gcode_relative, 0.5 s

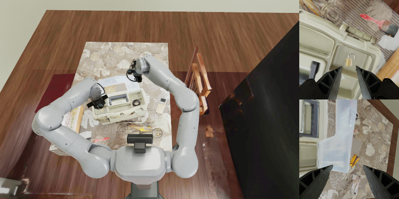R 588 77 337, 40 37 -84, 83 23 50, 54. L 402 308 203, 0 0 -100, -57 82 0, 26. Camera -165 -40 1253, 52 0 -86, 1 -100 0

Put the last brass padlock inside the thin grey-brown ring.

T1 G91 G1 X0.0 Y0.0 Z0.0 A0.0 B0.0 C0.0 S54.3
T2 G91 G1 X1.6 Y-0.2 Z-26.6 A0.0 B0.2 C0.0 S26.1
